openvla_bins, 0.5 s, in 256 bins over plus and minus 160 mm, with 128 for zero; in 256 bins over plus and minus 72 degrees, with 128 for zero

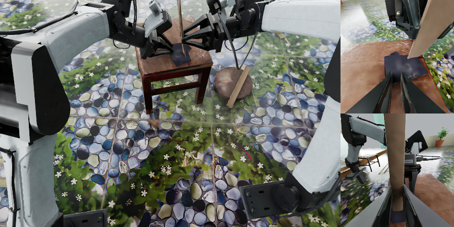R 44 -213 471, -98 17 2, -15 -88 44, 24. L -4 -211 544, 84 9 53, 15 91 -40, 20. Camera 677, 2 -40 -92

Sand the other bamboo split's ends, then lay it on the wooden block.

126 134 142 128 128 128 0 128 128 128 128 128 128 52
